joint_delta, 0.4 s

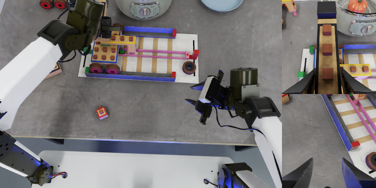R joints 6 62 42 -37 -36 -50, 251 -172 133, 35 65 -68, 92 -39 10, 39. L joints -30 99 92 -40 -21 -20, 439 125 223, 71 -1 -71, -2 -100 0, 31. Camera -2 -28 795, 35 2 -94, 3 -100 -1

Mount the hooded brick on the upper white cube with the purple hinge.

L496528509443505501469
